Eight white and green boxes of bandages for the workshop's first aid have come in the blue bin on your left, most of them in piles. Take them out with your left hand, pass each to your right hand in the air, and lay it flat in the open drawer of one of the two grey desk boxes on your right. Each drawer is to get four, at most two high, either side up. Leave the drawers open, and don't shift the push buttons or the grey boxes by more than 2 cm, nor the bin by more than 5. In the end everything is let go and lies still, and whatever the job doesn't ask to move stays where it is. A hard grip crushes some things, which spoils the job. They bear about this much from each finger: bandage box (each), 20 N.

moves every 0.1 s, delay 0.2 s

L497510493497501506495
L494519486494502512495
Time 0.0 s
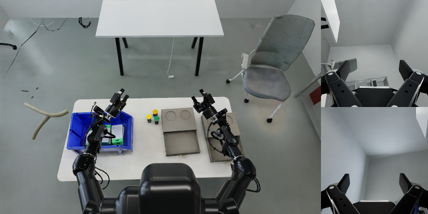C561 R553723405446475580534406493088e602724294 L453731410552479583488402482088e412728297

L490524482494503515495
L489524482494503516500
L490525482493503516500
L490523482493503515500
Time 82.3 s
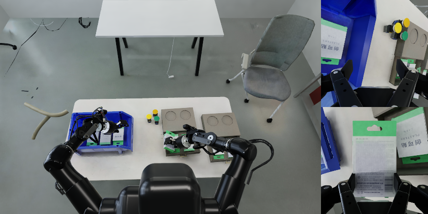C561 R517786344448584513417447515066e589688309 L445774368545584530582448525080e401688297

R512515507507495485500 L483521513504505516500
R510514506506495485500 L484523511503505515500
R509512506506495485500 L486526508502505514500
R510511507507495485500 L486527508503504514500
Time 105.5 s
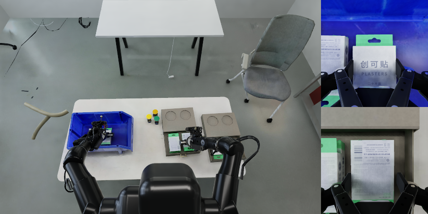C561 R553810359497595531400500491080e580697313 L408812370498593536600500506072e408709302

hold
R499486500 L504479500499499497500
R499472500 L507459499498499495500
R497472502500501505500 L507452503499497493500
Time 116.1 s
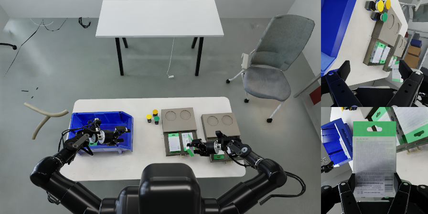C561 R547775336422561513446423534066e615692286 L454765352571564529553424537088e391689285

R522510503503498492500 L471503509503501510500
R526512502504497490500 L467504509503502512500
R522510502504498491500 L471503509503501510500
R521509503504499491500 L472503509504502510500
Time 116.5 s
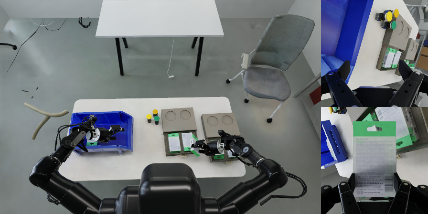C561 R556780337430570512435429528066e615692285 L442767355562573529566431532088e391688284

R524511502504498490500 L466504510504503512500
R520508502503498492500 L472502509503501509500
R520508503503498492500 L473502509503501509500
R523510503504497489500 L468504509504503512500
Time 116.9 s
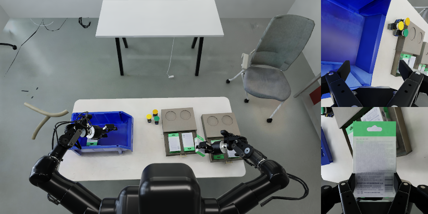C561 R565784337439578514425437521066e616691284 L430768358551580531576441526088e391687284

R520508502503498491500 L473503509504502510500
R518507501503498492500 L474503508503502509500
R522509501504497490500 L468504510504502511500
R518507501503497492500 L473503508503501509500
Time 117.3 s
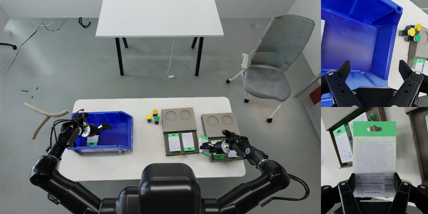C561 R573788339449584516417446516066e616690283 L419769361541585533585451521088e391687285

R517507501503497492500 L474506507503502510500
R522509502504497489500 L469509509504503512500
R517506500503498492500 L475507507503502509500
R516505500503498492500 L476510506502502510500
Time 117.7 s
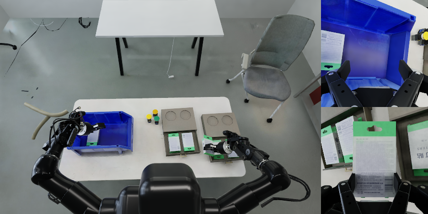C561 R581791339459590518410457509066e616690283 L407771365529588537592464516088e392688286

R521508501504497489500 L470514508504502512500
R515506500503498492500 L477512506503501509500
R514505500503498492500 L479516504502502509500
R519507501504496490500 L477522506503503512500
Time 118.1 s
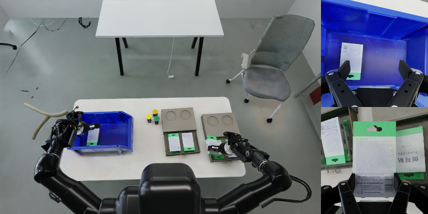C561 R588794340471593521405469503066e617689282 L397774368517590540597477511088e393689287

R515505500503497492500 L480520503502502510500
R514505499503498492500 L487525502502502508500
R516506499503498492500 L488529503502501508500
R515506499503498492500 L491532499501501508500
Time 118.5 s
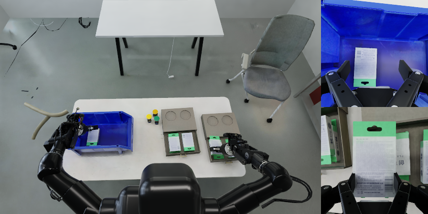C561 R594796341481595525402481498066e617689281 L389781370506590544599490507088e394692289

R509505498501499495500 L494518499501501505500
R506504497501499497500 L497515498500501503500
R508504498501498496500 L498516499500501503500
R508504498501499496500 L499517498500501503500
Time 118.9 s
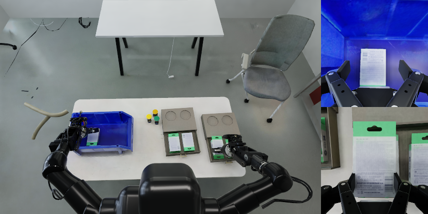C561 R599798341489595529401490495066e617689281 L386790371499589546600498506088e395697291

R507503499501499497500 L498514498
R505503498500499497500 L498511499500500502500
R504502498 L498510499
R503502499501499498500 L498509499500500502500
